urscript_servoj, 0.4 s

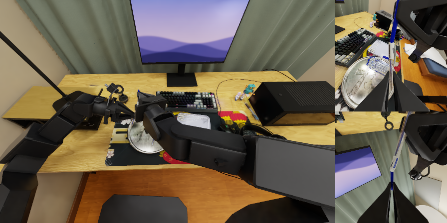R joints -122 41 106 -121 40 37 18, 587 -54 287, 81 58 -7, -54 79 28, 4. L joints 73 -30 -55 94 107 -10 -59, 560 -13 197, 0 -93 -38, -92 -15 37, 8. Torso joints 197. Base. Camera 298 -162 594, 58 2 -81, 4 -100 0
servoj([-2.1332, 0.7135, 1.8457, -2.1185, 0.6950, 0.6404, 0.3146]) # right
rq_move(244) # right
servoj([1.2783, -0.5257, -0.9527, 1.6457, 1.8641, -0.1756, -1.0243]) # left
rq_move(236) # left
set_torso([0.197])
set_base([0.000, 0.000, 0.0000])

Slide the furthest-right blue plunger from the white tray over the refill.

servoj([-2.1126, 0.7257, 1.8207, -2.1038, 0.6401, 0.6226, 0.3053]) # right
rq_move(252) # right
rq_move(255) # left
